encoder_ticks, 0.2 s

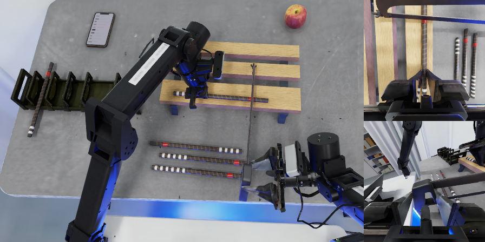R joints 17 70 19 5 -66 -25, 172 -82 115, 0 95 -30, 95 -9 -31, 56. L joints -27 139 131 -75 15 66, 418 27 84, -4 -29 -95, -100 8 2, 12. Camera -16 0 863, 41 10 -91, 5 -99 -9
2240,2846,2263,2108,1301,1760,56,1736,3624,3536,1191,2223,2801,12

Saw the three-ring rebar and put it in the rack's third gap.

2190,2979,2370,2037,1269,1673,16,1736,3624,3536,1191,2223,2801,0
